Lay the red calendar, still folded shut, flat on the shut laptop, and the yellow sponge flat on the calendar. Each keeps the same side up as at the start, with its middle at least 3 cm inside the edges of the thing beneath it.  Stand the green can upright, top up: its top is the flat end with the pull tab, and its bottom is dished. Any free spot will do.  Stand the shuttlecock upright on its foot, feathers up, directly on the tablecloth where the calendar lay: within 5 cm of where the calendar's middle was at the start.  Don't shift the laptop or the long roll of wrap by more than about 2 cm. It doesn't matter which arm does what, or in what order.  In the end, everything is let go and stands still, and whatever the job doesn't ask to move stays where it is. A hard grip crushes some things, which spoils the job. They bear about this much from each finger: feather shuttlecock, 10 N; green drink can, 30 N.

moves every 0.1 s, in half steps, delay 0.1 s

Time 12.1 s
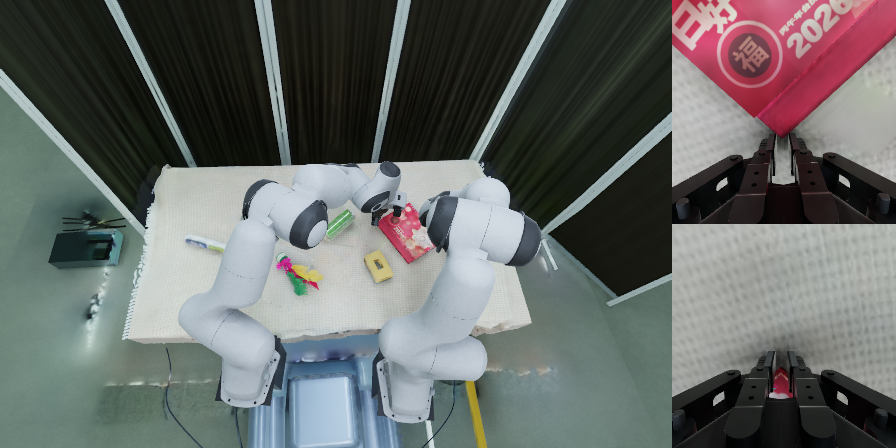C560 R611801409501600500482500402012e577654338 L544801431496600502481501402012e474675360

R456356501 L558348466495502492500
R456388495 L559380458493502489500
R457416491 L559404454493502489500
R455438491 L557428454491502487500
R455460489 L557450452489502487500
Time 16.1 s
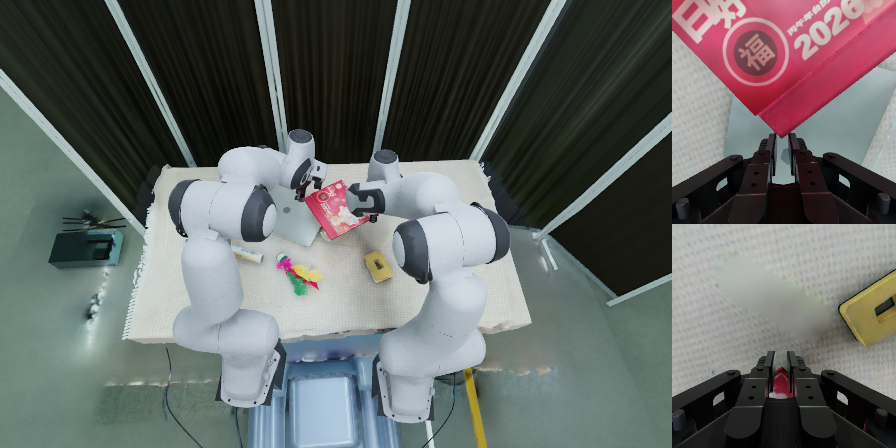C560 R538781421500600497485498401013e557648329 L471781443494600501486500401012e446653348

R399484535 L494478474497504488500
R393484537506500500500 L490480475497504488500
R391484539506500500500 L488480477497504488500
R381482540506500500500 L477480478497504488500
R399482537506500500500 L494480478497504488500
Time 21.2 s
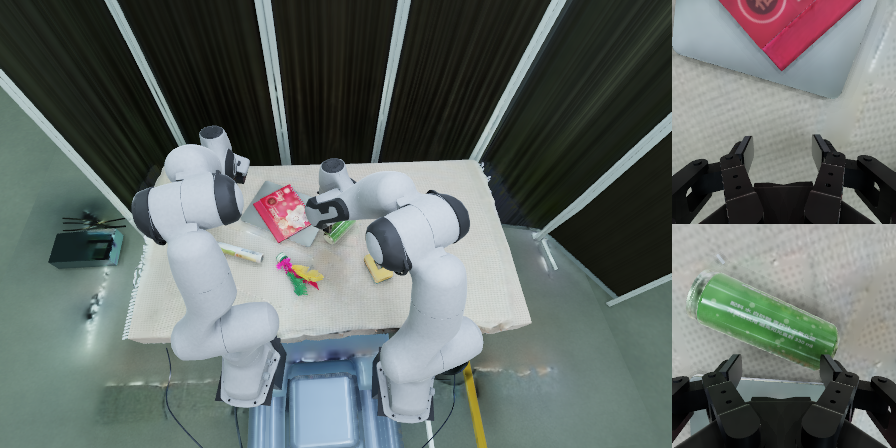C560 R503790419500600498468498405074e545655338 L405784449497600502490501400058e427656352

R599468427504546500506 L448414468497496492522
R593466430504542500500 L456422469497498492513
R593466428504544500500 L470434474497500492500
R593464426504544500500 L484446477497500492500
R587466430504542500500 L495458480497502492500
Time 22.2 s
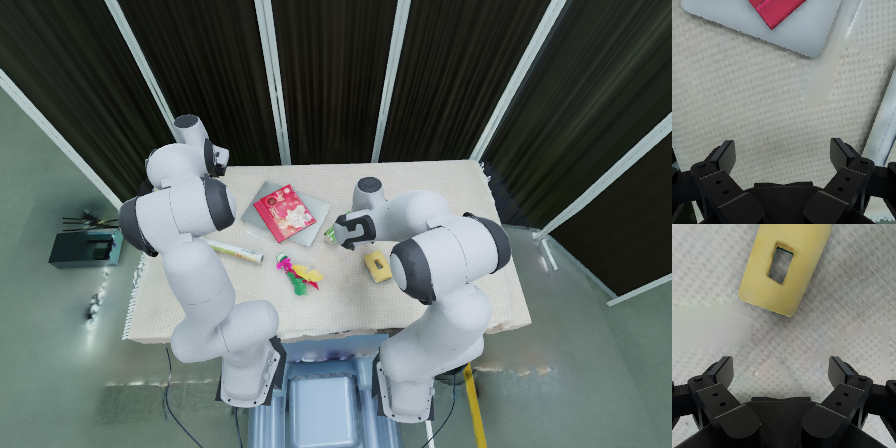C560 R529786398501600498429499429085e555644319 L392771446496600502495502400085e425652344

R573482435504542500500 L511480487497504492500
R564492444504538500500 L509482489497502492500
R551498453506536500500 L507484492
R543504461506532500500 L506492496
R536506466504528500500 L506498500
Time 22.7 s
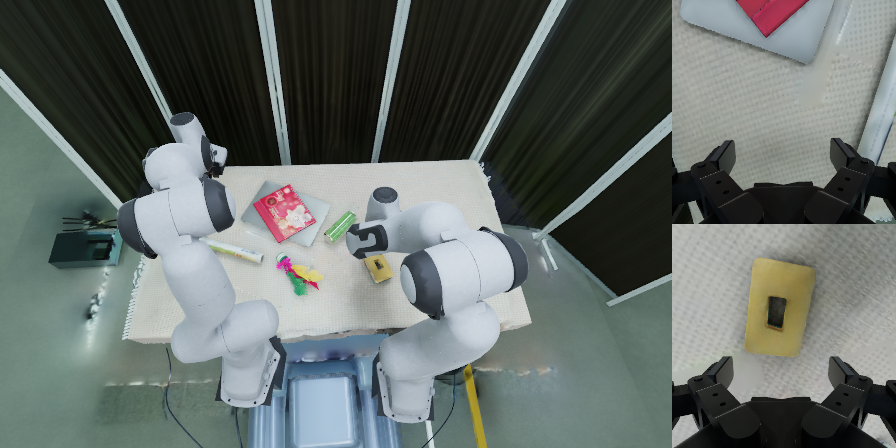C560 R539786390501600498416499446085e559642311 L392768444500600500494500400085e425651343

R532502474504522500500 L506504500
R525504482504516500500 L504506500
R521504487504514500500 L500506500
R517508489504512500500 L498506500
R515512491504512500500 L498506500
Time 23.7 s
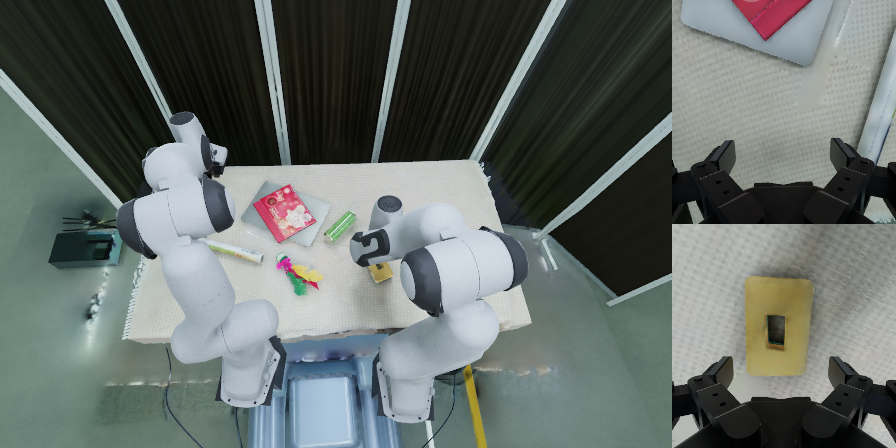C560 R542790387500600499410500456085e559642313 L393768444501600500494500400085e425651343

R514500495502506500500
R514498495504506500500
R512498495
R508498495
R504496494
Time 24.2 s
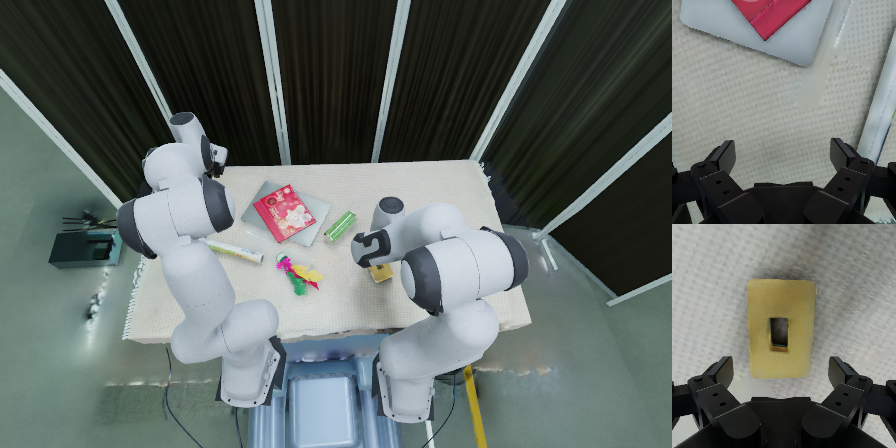C560 R543791387500600499409500458085e559642313 L393768444501600500494500400085e425651343

R502494496
R500494498
R500494500
R500496500
hold
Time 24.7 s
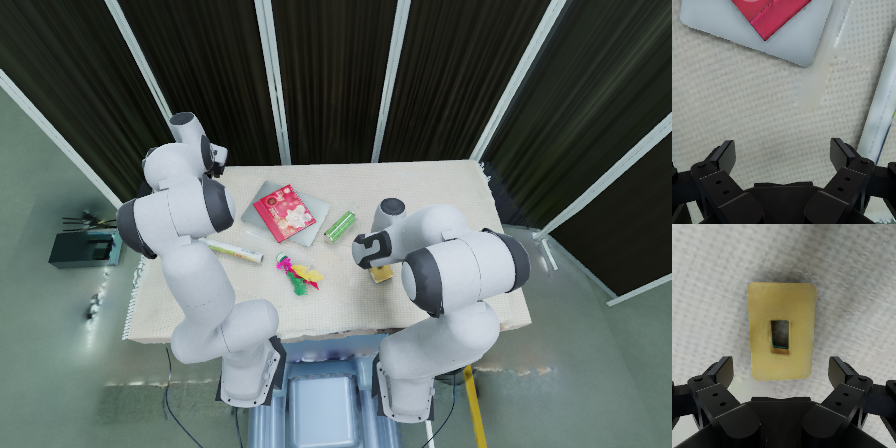C560 R543790386500600500409500459085e559642312 L393768444501600500494500400085e425651343

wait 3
R500510500
R500520500
R500542498
R500562500
R500576500
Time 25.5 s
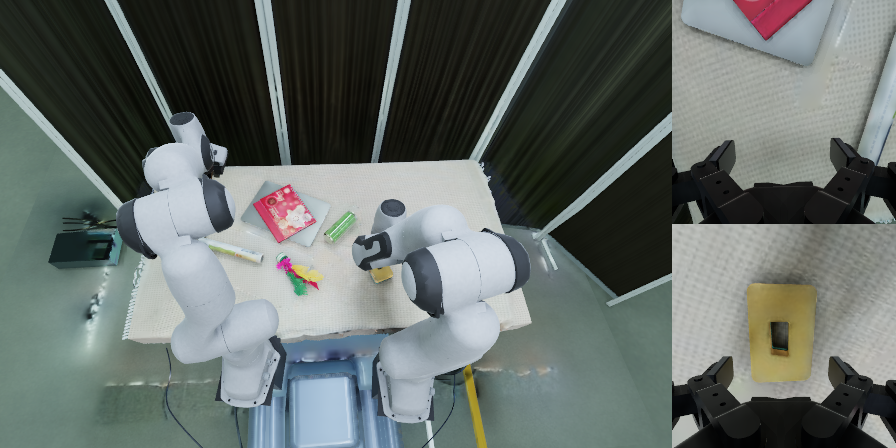C560 R544791386500600501409500459085e559642313 L393768444501600500494500400085e425651343

R500580502
R500570506
R497556508
R497538512
R497524516
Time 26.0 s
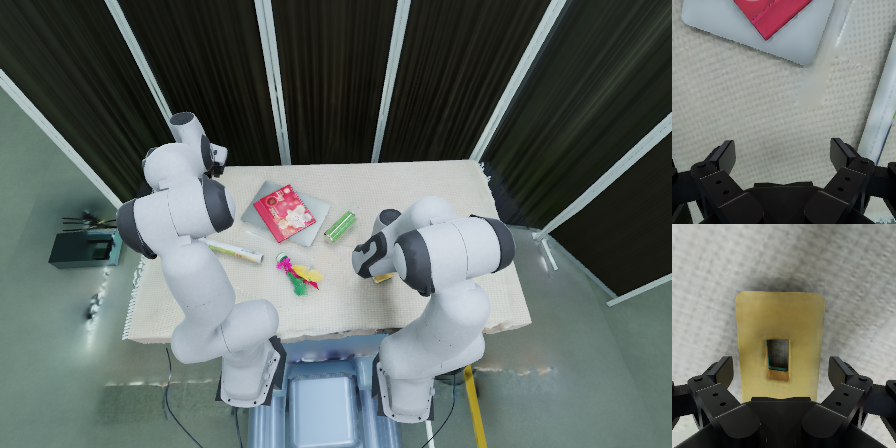C560 R544801384500600500409500458085e557645323 L393768444501600500494500400085e425651343

R495516516
R497512516
R497510512498500500460
R497510508498500500460
R498506504498500500460
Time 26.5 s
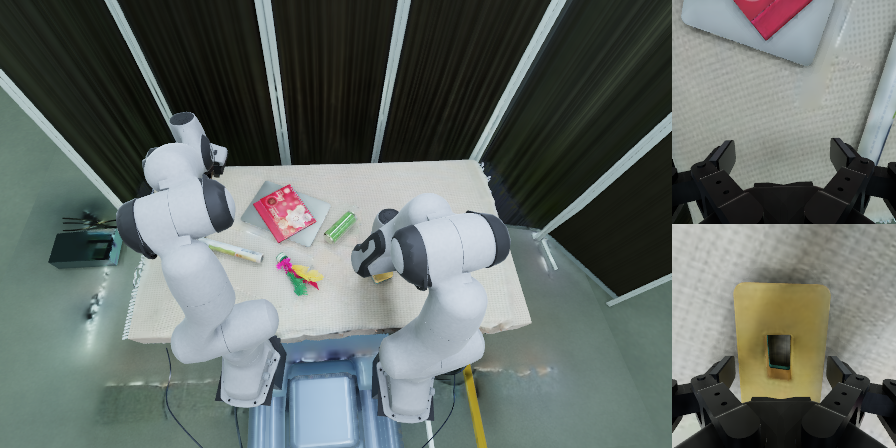C560 R544803386500600500409500458077e556646326 L393768444501600500494500400085e425651343

R500504500498500500460
R500500498500500500460
R500498496500500500460
R500498496500500500460
R500498496500500500460
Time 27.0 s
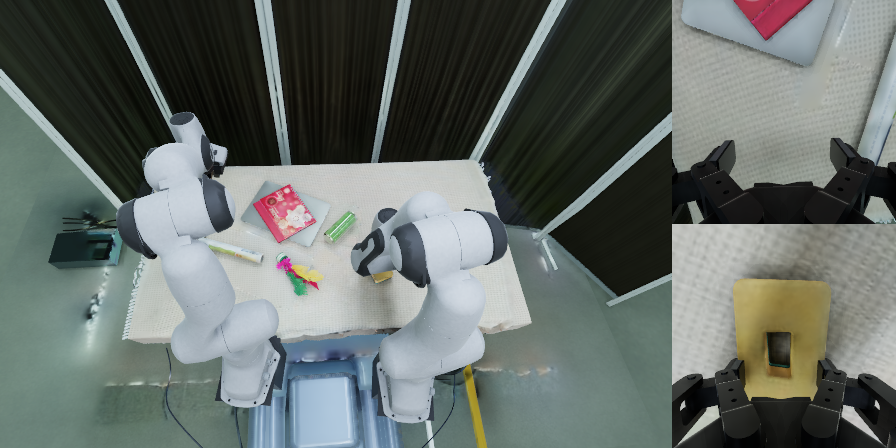C560 R544804386500600500409500458056e556647327 L393768444501600500494500400085e425651343

R500498496
R500498496
R500498496
R500498496
R500494496
R500492496
R500476496
R500458496
R500438496
R500420496
R500424494
R501434492
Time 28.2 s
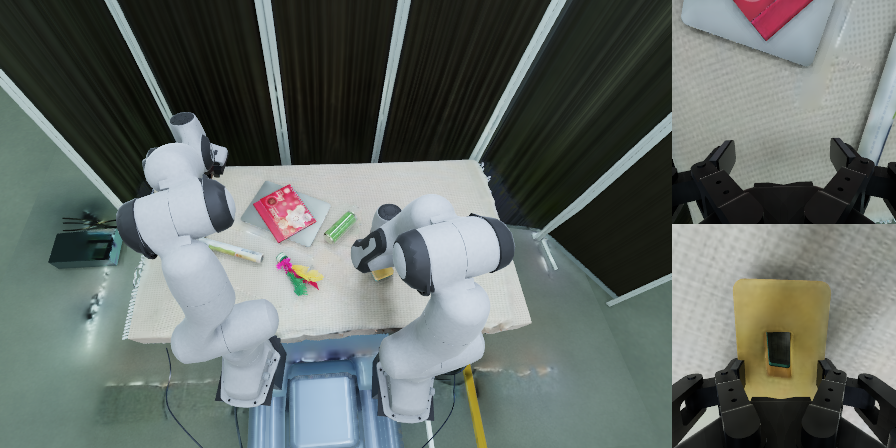C560 R543798387500600500409500458056e557645322 L393768444501600500494500400085e425651343

R503456488
R503474486
R503486486
R503490488
R503492490
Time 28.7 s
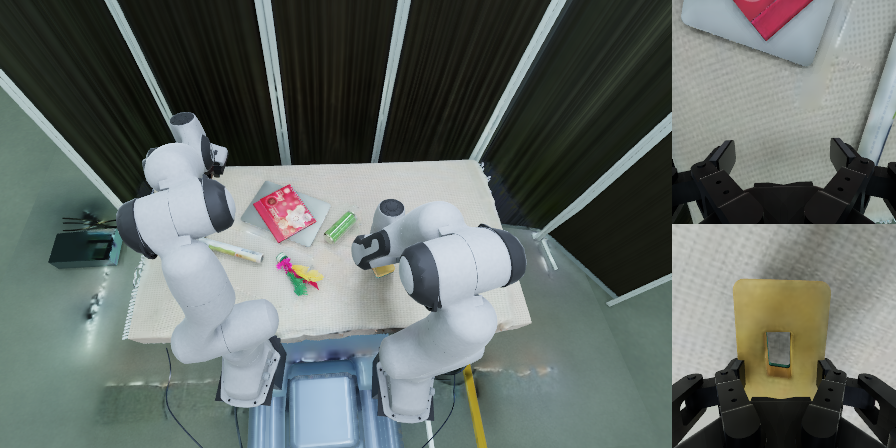C560 R543792387500600500409500458056e559642315 L393768444501600500494500400085e425651343

R500490494
R500492496
R500494498
hold
hold
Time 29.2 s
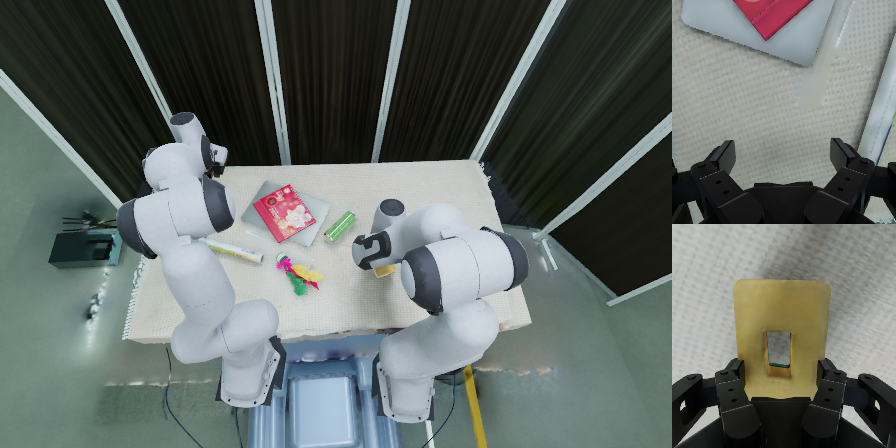C560 R544791386500600500409500458056e559642313 L393768444501600500494500400085e425651343

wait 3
R491492507
R481484513
R460468527
R441456542
R437456546
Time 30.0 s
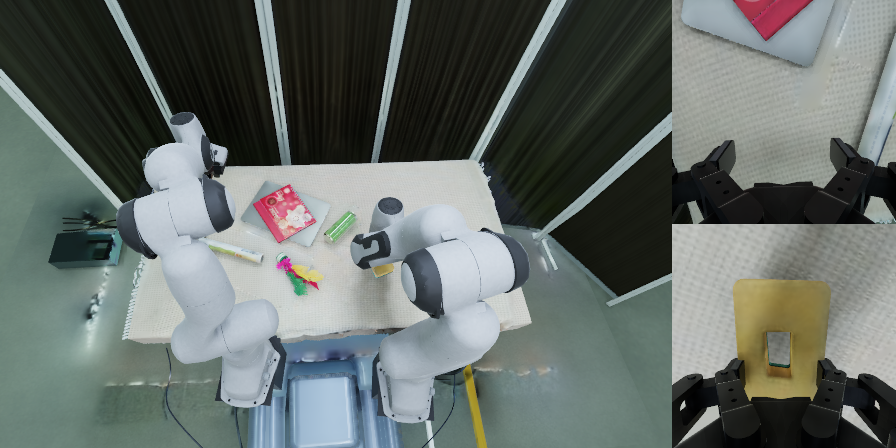C560 R541789387500600500409500459056e559642312 L393768444501600500494500400085e425651343

R428462553
R422472555
R420480557
R416494560
R411506564
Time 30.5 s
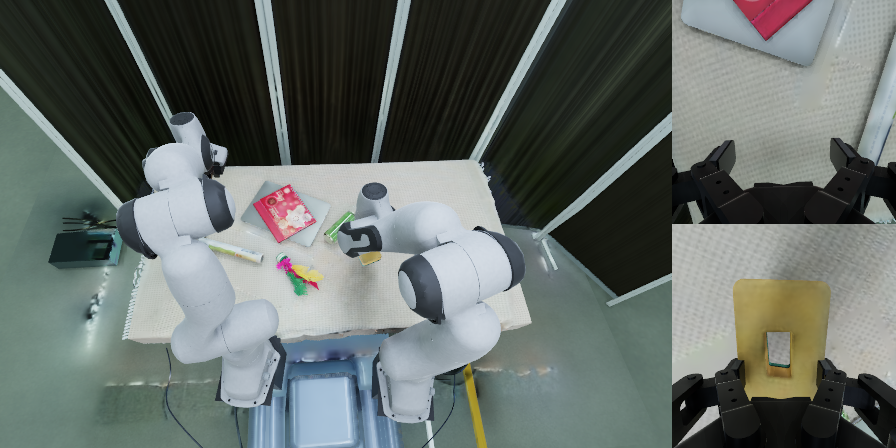C560 R529781395500600501409501458056e557642311 L393768444501600500494500400085e425651343

R409514568
R432520553
R430520555
R428520559
R415518564
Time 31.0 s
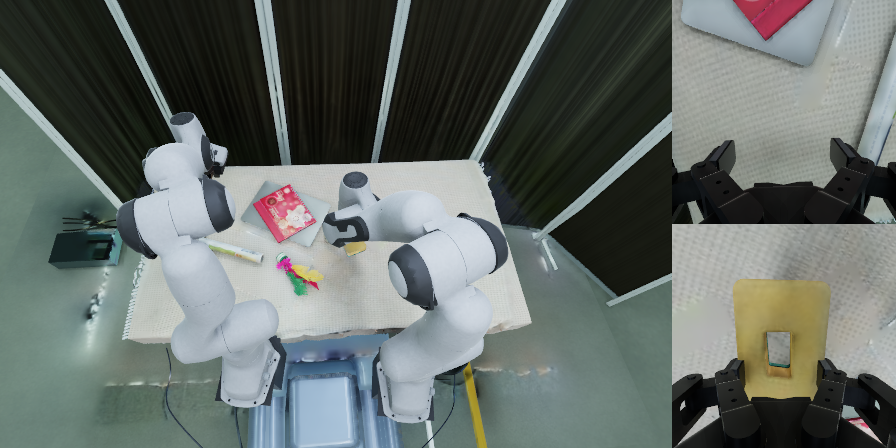C560 R516780403500600501409501458056e553644319 L393768444501600500494500400085e425651343

R430516553
R426518555
R424520557
R415518564
R430520551
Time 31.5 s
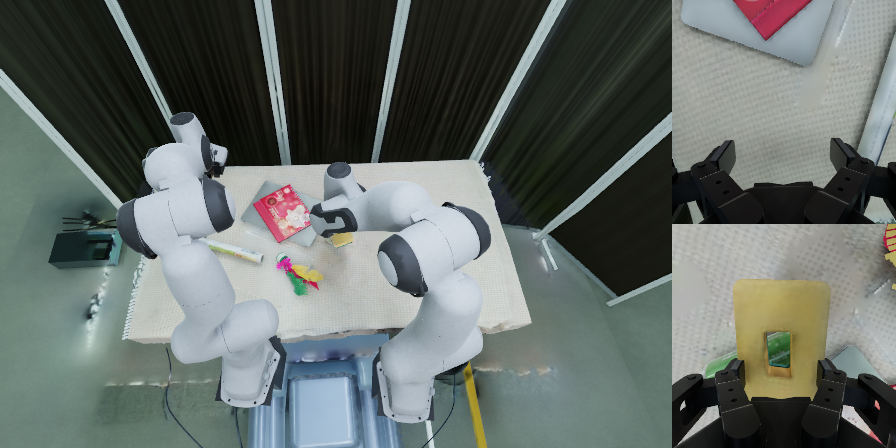C560 R505780411500600501409501459056e549648326 L393768444501600500494500400085e425651343

R426520555
R422522557
R413520564
R428520553
R426522555
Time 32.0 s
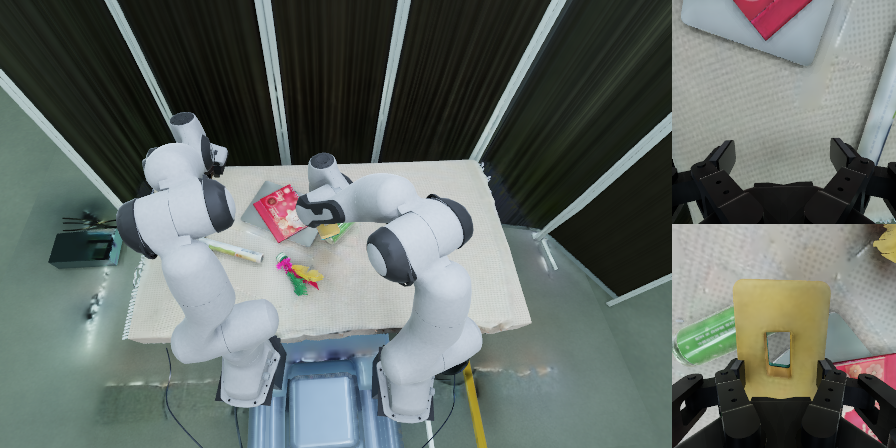C560 R493780419500600501409501459056e544652333 L393768444501600500494500400085e425651343

R422524557
R413522564
R428522553
R424524555
R420526557
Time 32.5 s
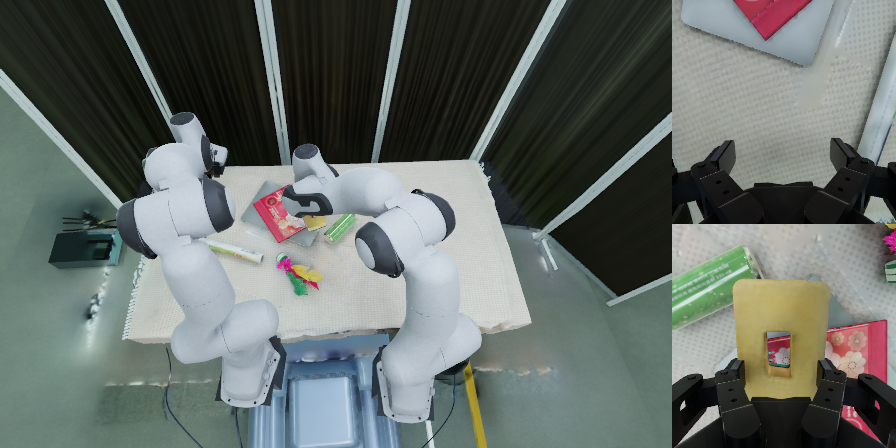C560 R481780426500600501409500459056e539659340 L393768444501600500494500400085e425651343

R411526564
R403534567
R399544569
R405550568
R415560562
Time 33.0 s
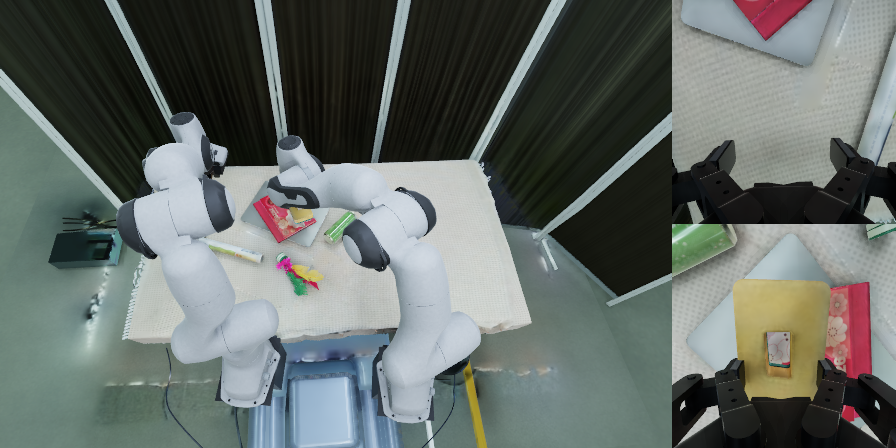C560 R468780435500600501409500459056e532667347 L393768444501600500494500400085e425651343

R428564555e437602544
R441564548e442596534
R451556539
R456552527
R463548517
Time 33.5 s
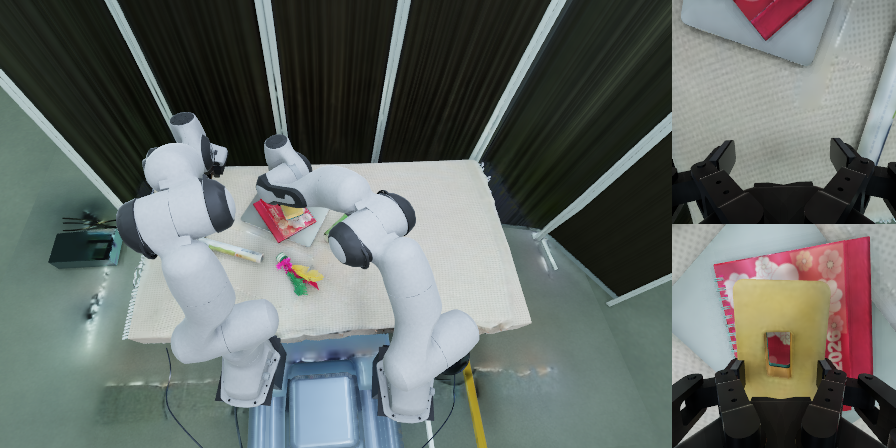C560 R459787442502600501409502458056e525679353 L393768444501600500494500400085e425651343

R469546514
R473544510
R475542508
R476536504
R478536502
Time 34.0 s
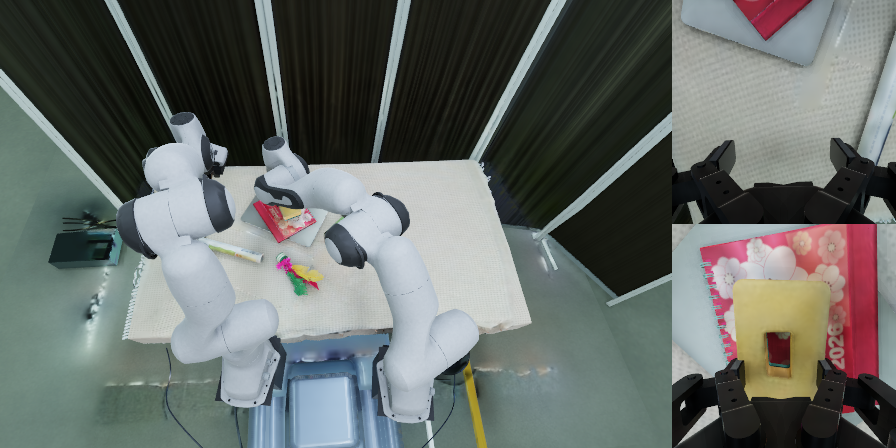C560 R457792444502600501409502458056e523684355 L393768444501600500494500400085e425651343

R478538502e472534500
R480534501e472532498
R480530501
R478524500498496504490
R480522503498496504490
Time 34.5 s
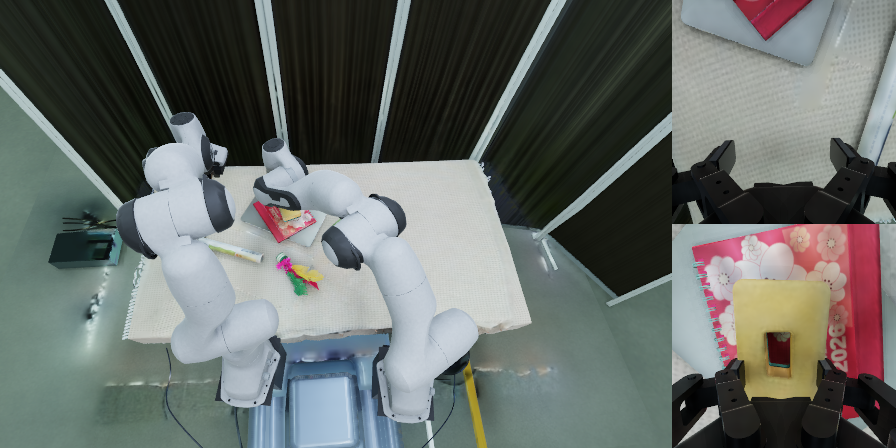C560 R457794444502600501408503460056e521686354 L393768444501600500494500400085e425651343

R482520505498496506490
R484520503498496504490
R488516503
R492510503
R496502502
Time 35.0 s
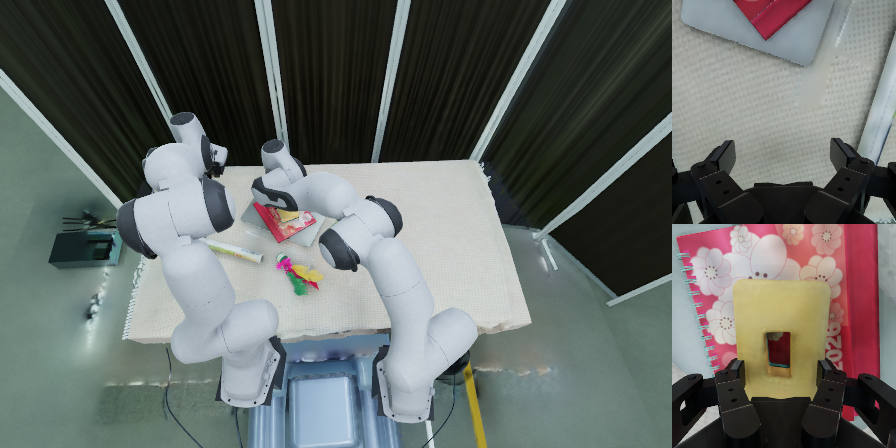C560 R455797444501600500409500458056e519688355 L393768444501600500494500400085e425651343

hold
R502494500
R504496498
R504498496
R504498496
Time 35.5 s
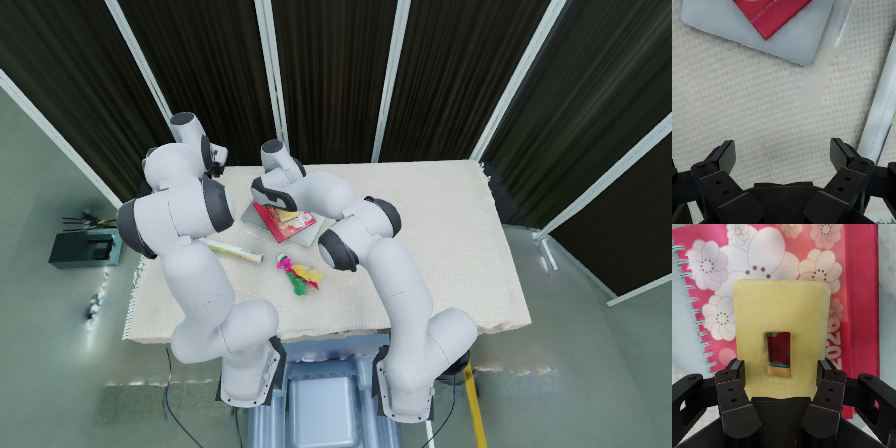C560 R454797445500600500409500458056e519689355 L393768444501600500494500400085e425651343

R504498496
R504498496
R504498496
R504498496
R504498496
R504498496
R502498496
R502498496
R502498496
R502498496
R502498496
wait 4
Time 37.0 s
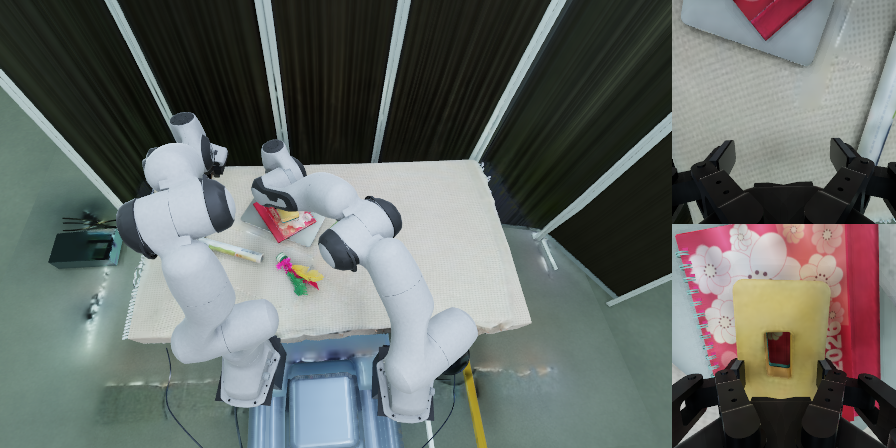C560 R455797444501600500409500458056e519689355 L393768444501600500494500400085e425651343

hold
hold
R498500502500500500529
R498500502500500500529
R498500502500500500529
R498500502500500500522
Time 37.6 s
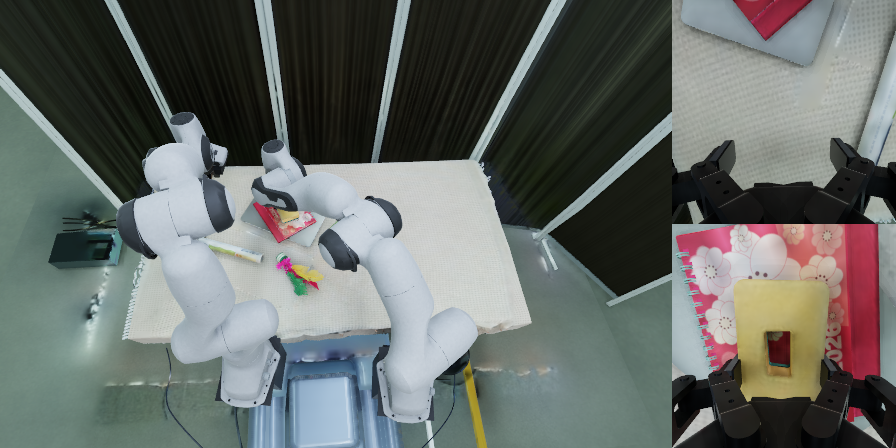C560 R455797444501600499409500458068e519688355 L393768444501600500494500400085e425651343

R498500502500500500513
hold
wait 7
R498494502
R500488502
R500466498
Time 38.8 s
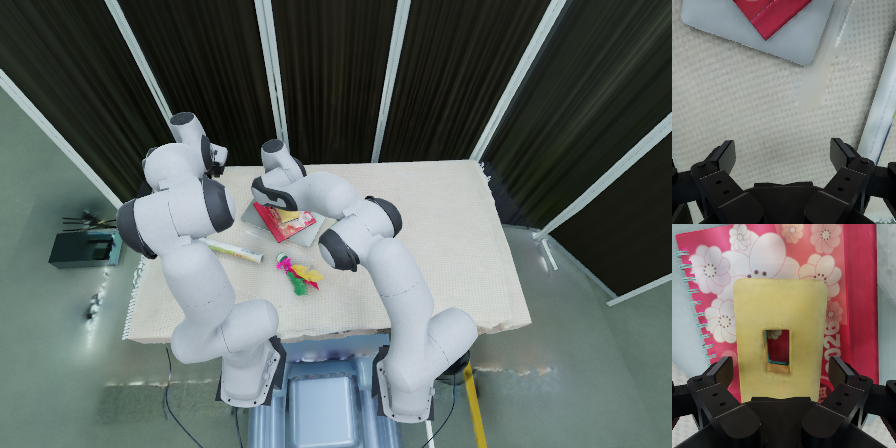C560 R454796445500600500409500458085e519688354 L393768444501600500494500400085e425651343

R500448496
R504434476502498502477
R509426457502494502477
R515440427504490502480
R523456403504488502490
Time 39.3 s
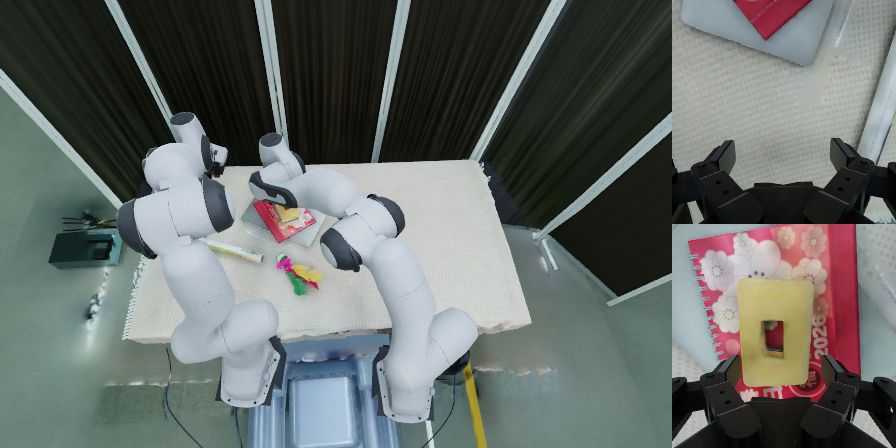C560 R453787444499600500410499457067e521683352 L393768444501600500494500400085e425651343

R527472404506486502500
R529486396508486503500
R534492392510484503500
R536494386510484503500
R538494382512482503500
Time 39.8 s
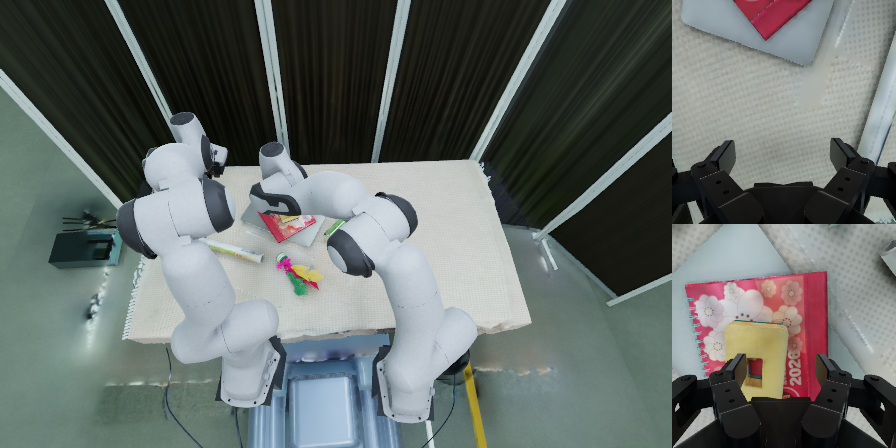C560 R454783429496600502413497451062e525669344 L393768444501600500494500400085e425651343

R538492382512482503500
R538490384514482505500
R538490384514482505500
R540488386514482505500
R540488388514482503500
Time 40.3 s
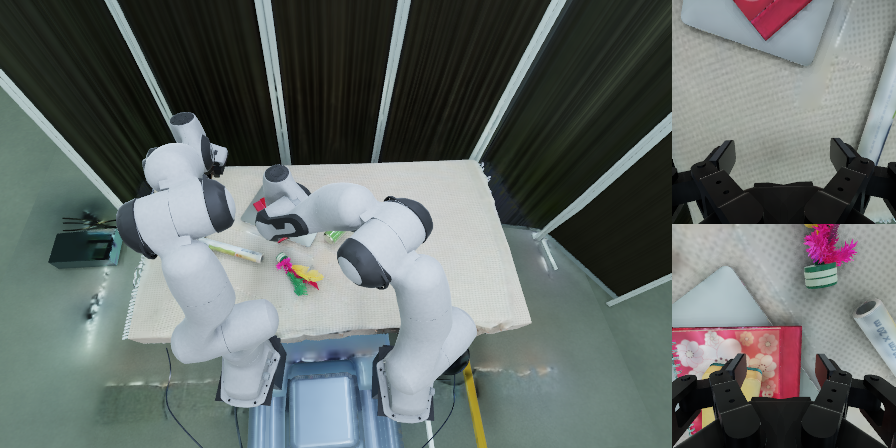C560 R456783410492600505417496444062e529658334 L393768444501600500494500400085e425651343

R538492388514482503500
R535496394514482503500
R533500404512484505500
R527500432510490503500
R524506448510490503500
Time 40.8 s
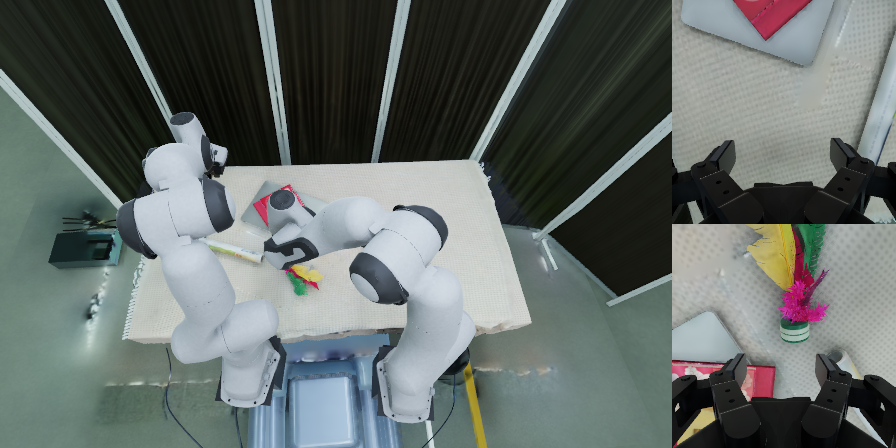C560 R459783392489599509423498436062e534651325 L393768444501600500494500400085e425651343

R521510459510490503500
R517514461510492505500
R515516463510492505500
R512512469510494503500
R509510479508494503500
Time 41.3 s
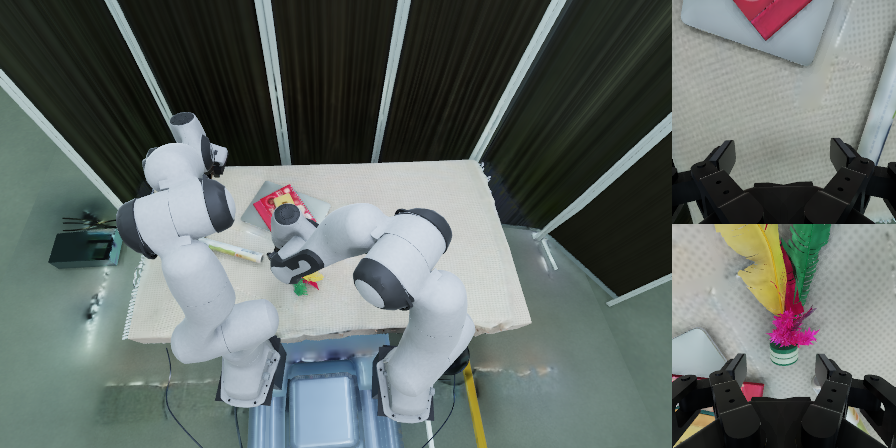C560 R461786385487599511427499432062e535650322 L393768444501600500494500400085e425651343

R509510487506498502500
R508512495506498502500
R506516498506498502500
R506518500506498502500
R504516500e486504497
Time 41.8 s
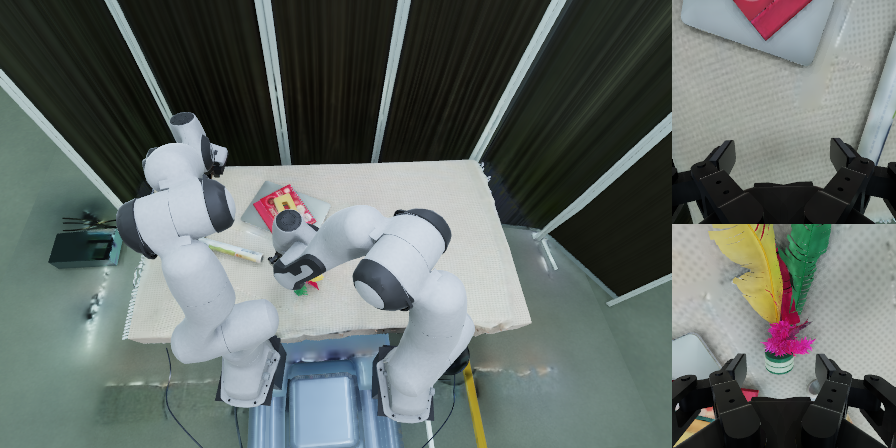C560 R461787383486598513429499430062e535650322 L393768444501600500494500400085e425651343

R504514500e486504495
R504510500
R502508498
R502508498
R504508500
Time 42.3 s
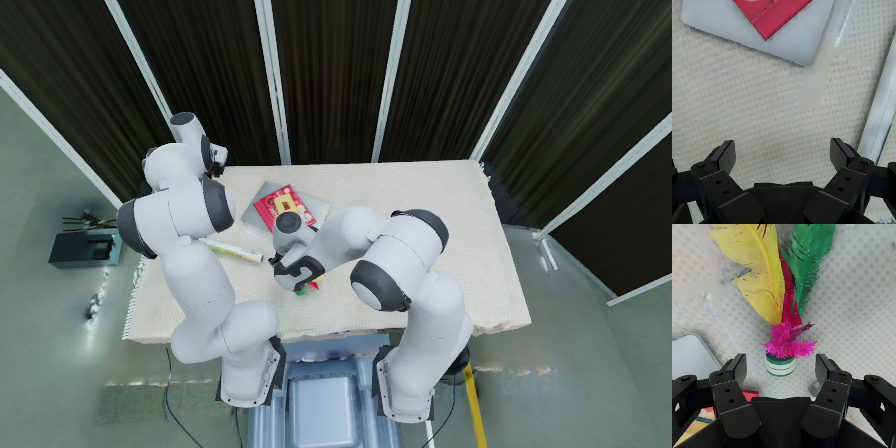C560 R461788383487598514429500430062e534650321 L393768444501600500494500400085e425651343

R504508498
R502506498
hold
hold
hold
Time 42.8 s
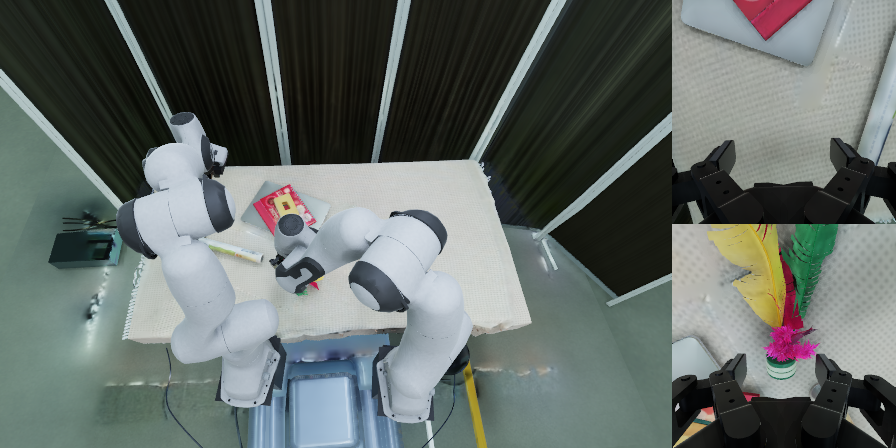C560 R462789383486598515429500430062e533650321 L393768444501600500494500400085e425651343

hold
hold
R500500502504500502500
R498504502506502506500
R498512502515502515500
R500520500523502522500
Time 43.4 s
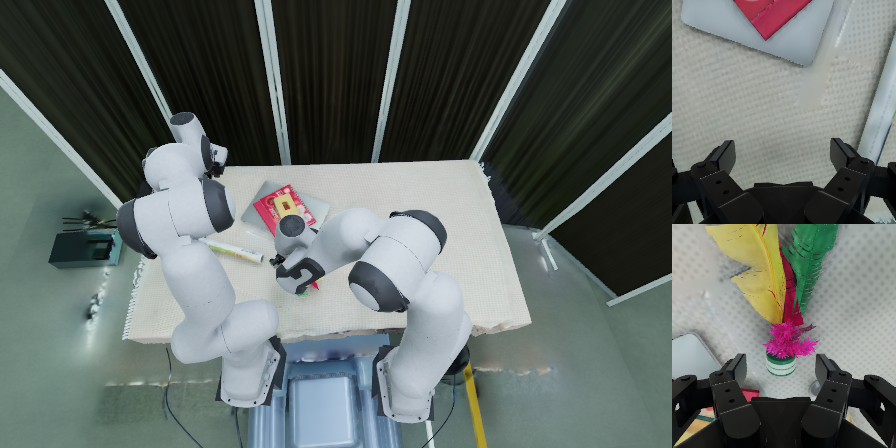C560 R461789384483597517429500430062e532651321 L393768444501600500494500400085e425651343

R500528496528502526500
R501534492532502530500
R494540494526502526500
R488544497521502521500
R488536501511502513500
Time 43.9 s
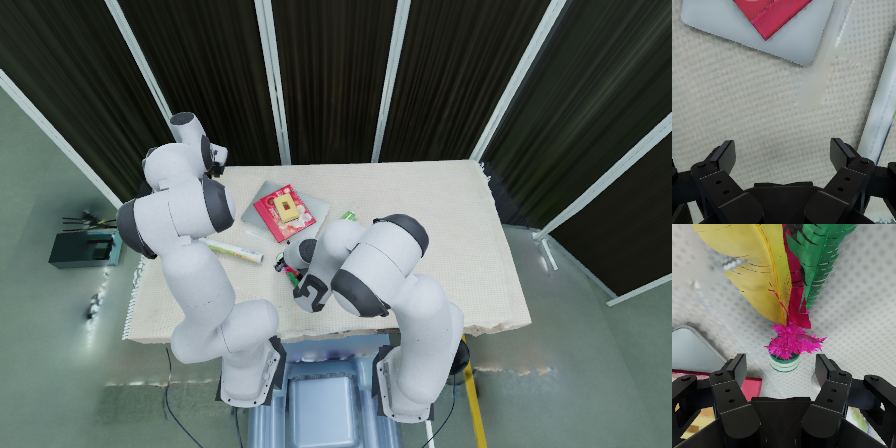C560 R461793384467588534429501430062e524655320 L393768444501600500494500400085e425651343

R485532509505504508500e466534524
R485526511e480526525
R481522511
R479520513
R481520513
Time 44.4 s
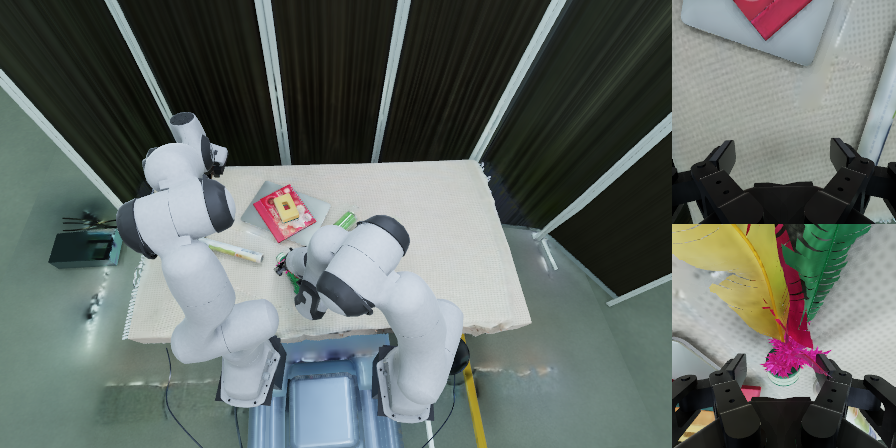C560 R460798385464585539428501431062e517660322 L393768444501600500494500400085e425651343

R481522511
R481524511
R481520507
R484516505
R486512503
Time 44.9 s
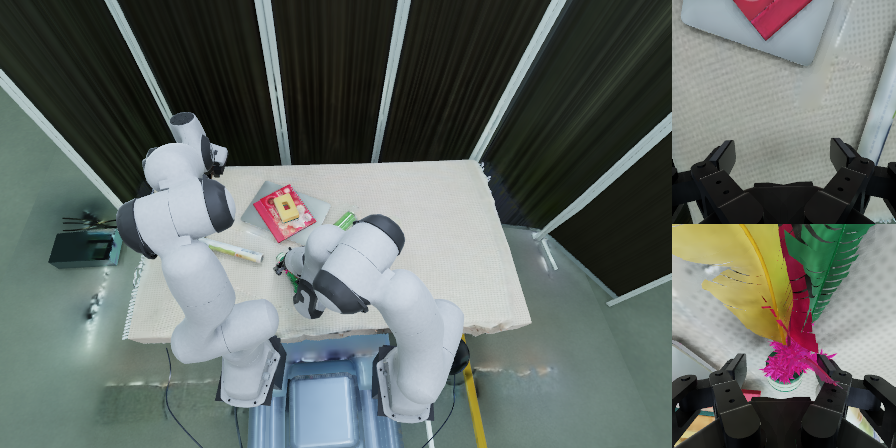C560 R459800386464585539428501431062e515662324 L393768444501600500494500400085e425651343

R488508501
R488506501498500502476
R490506501498500502476
R494504502498500500479
R496504502498500500488
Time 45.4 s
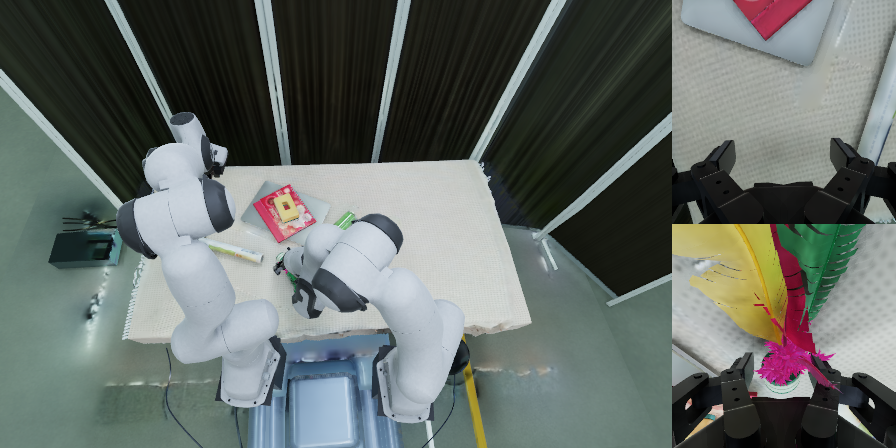C560 R458801387463585538428500431045e515663325 L393768444501600500494500400085e425651343

R500502500
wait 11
R502498498
R502494498
R502478498
R502462498
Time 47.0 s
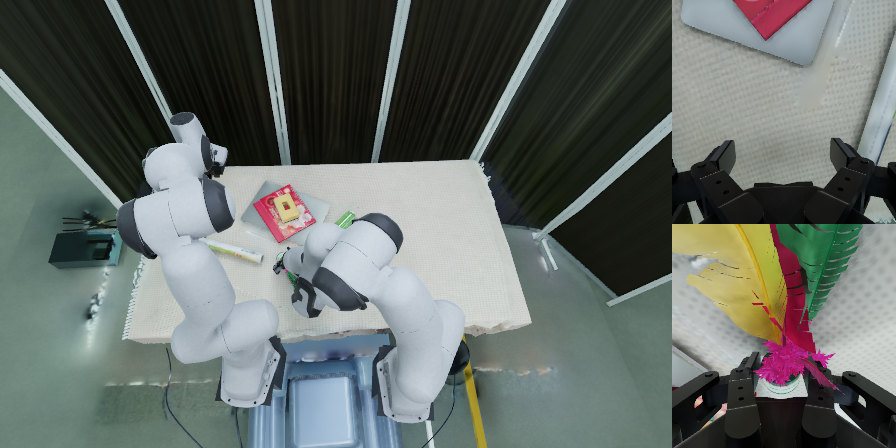C560 R457801387463585538428500431038e515663326 L393768444501600500494500400085e425651343

R502440498
R500418498
R504420496
R509428493
R511450487
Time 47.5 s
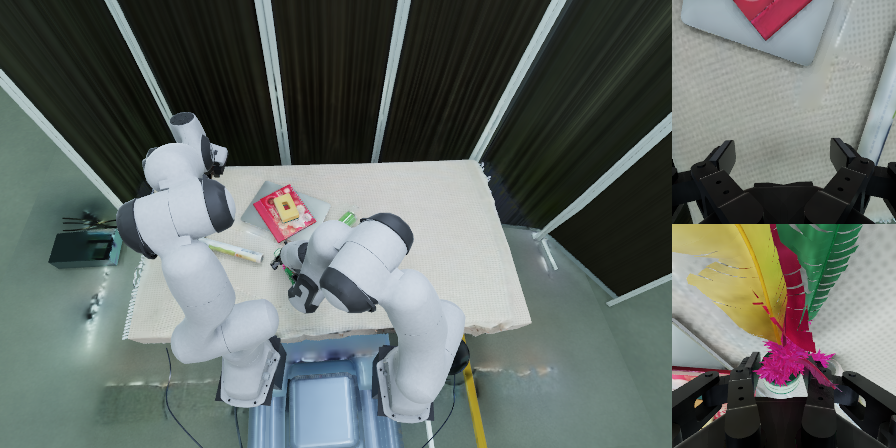C560 R456794388464585538427499431038e519659323 L393768444501600500494500400085e425651343

R513468485
R511480485
R511486489
R509486491
R509484491
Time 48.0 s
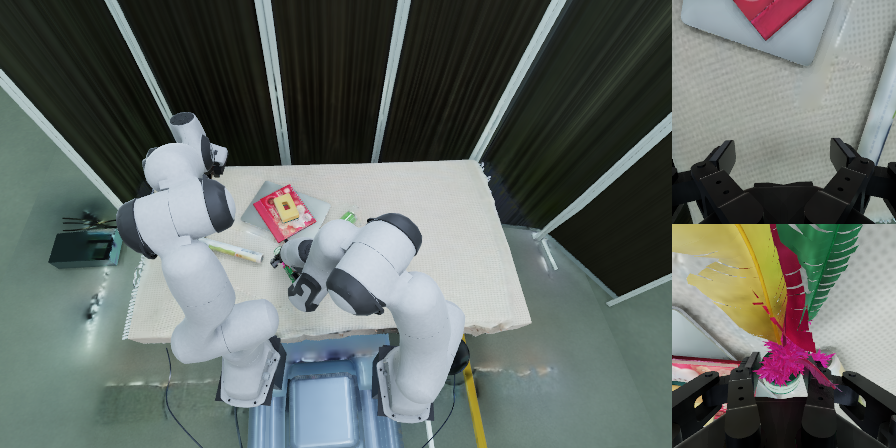C560 R457791388464586537427499431038e523656321 L393768444501600500494500400085e425651343

R507484492
R505486492
R502492496
R502496498
hold
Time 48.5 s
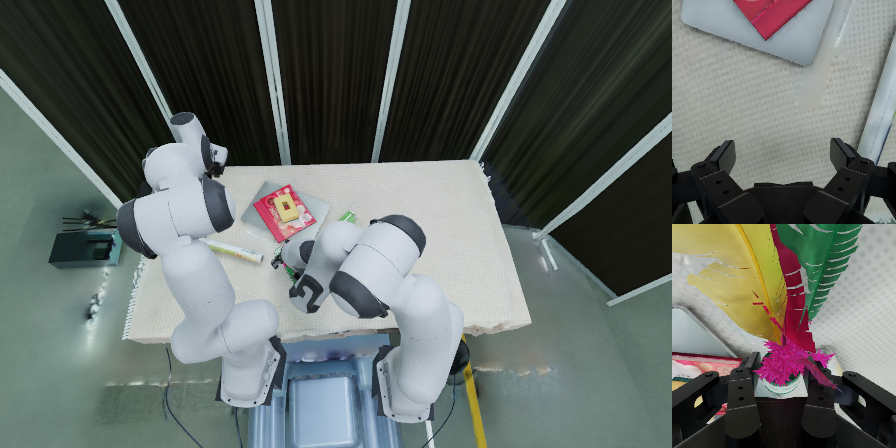C560 R458789386464585538428500431038e524654320 L393768444501600500494500400085e425651343

R500502502
R498504504
R498504504
R498504504
R498504504
R498504504
R498504504
R498504504
R498504504
R498504504
R498502504
R498502504
R496500504
hold
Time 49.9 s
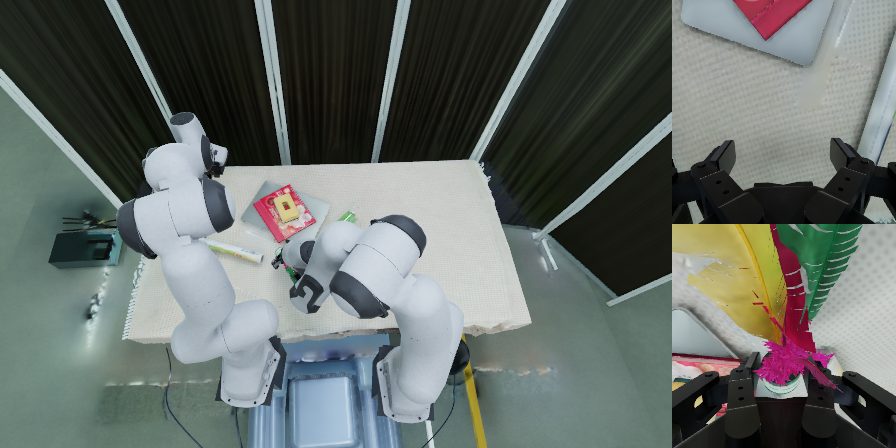C560 R458789387464585538428500431038e524654320 L393768444501600500494500400085e425651343

hold
hold
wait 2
R512492501498500496500
R524484504497498492500
R549474509491498485500
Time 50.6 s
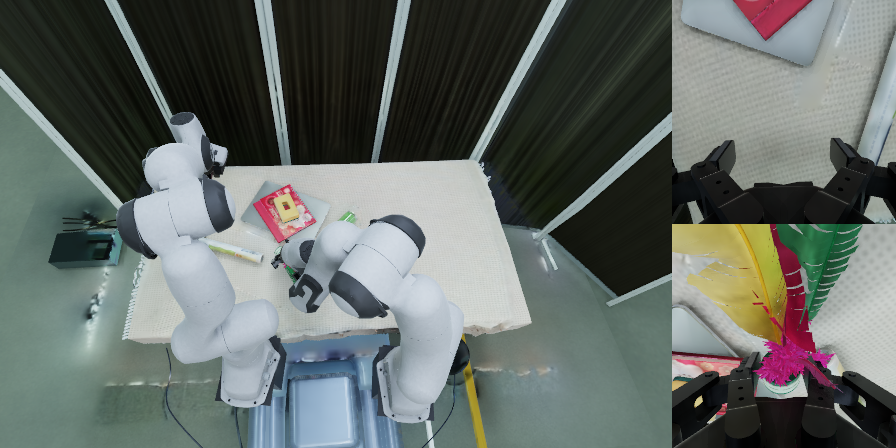C560 R458789387464585538428500431038e524654320 L393768444501600500494500400085e425651343

R575462515485498479500
R579454517485496479500
R589452516484494477500
R595458513484494475500
R600466509482492475500
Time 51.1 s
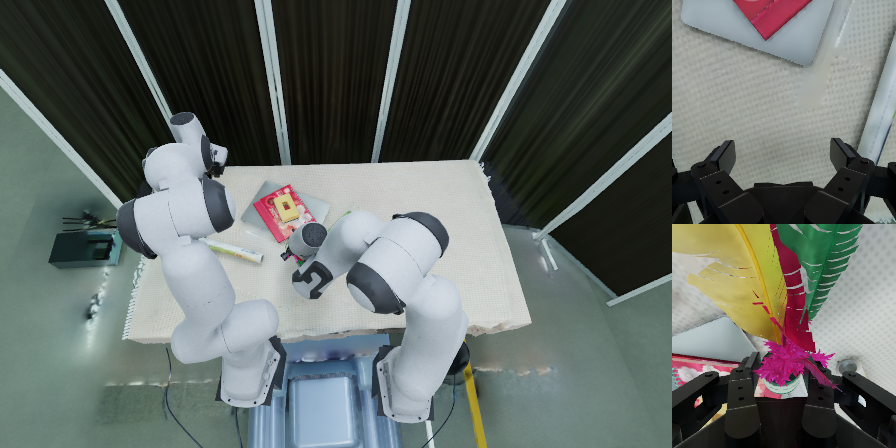C560 R469786392475592531428503431038e534650320 L393768444501600500494500400085e425651343

R604474509482492473500
R606480509482492473500
R605484511482494473500
R574486505487496481500
R574488507487496481500
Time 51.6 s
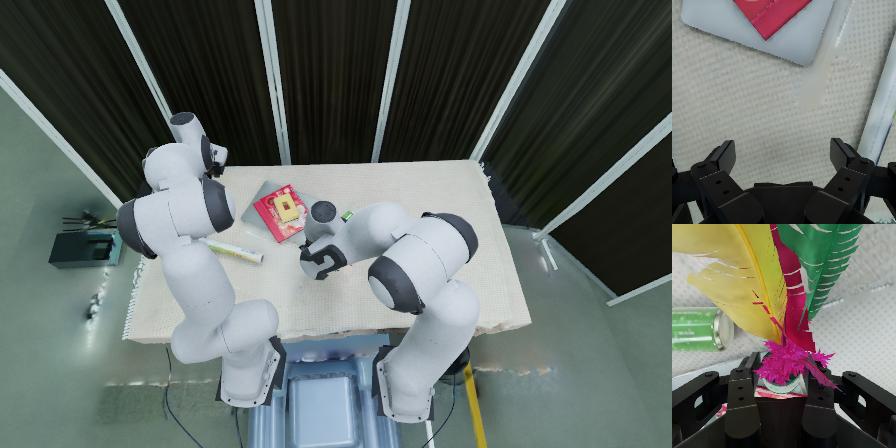C560 R487784396489598519431507428038e543646318 L393768444501600500494500400085e425651343

R582488510485496479500
R597490515482494475500
R577486515487496481500
R581486518487496479500
R587486518488496477500
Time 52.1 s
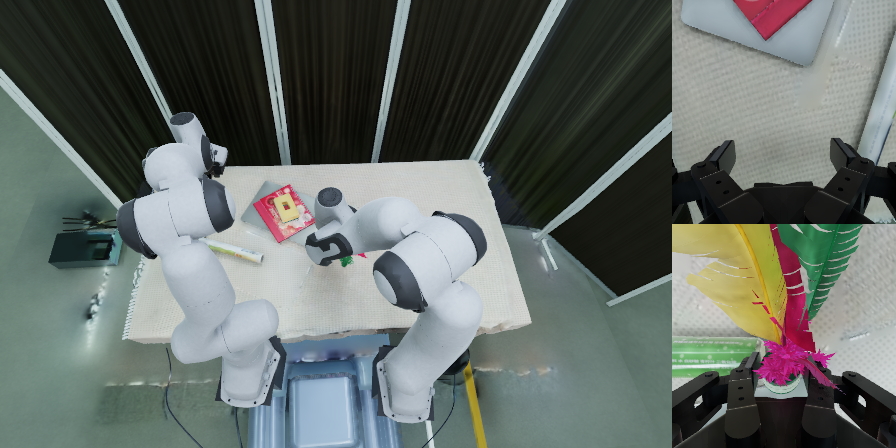C560 R500784398499600510434507426038e546645319 L393768444501600500494500400085e425651343

R601488519484494473500
R581488518489494479500
R587490520488494477500
R591492520486494475500
R603494523484494471500
